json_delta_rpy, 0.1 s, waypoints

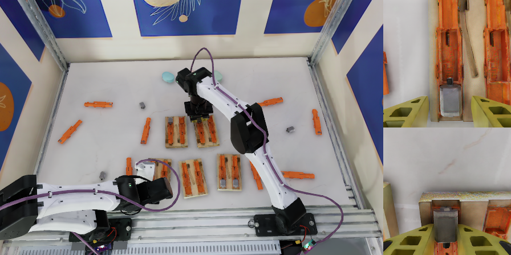R 409 -35 32, 1 -3 -100, 12 -99 3, 19. L 130 150 32, 48 -4 -87, -7 -100 1, 35. Camera -178 -4 954, 51 0 -86, -3 -100 -2

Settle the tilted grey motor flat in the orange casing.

{"right": {"position": {"x": -0.5, "y": -0.2, "z": 0.2}, "rotation": {"roll": 0.0, "pitch": -0.2, "yaw": 0.0}, "grip": 0.11}, "left": {"position": {"x": 0.1, "y": -0.5, "z": 1.0}, "rotation": {"roll": 0.1, "pitch": 0.1, "yaw": -0.3}}}
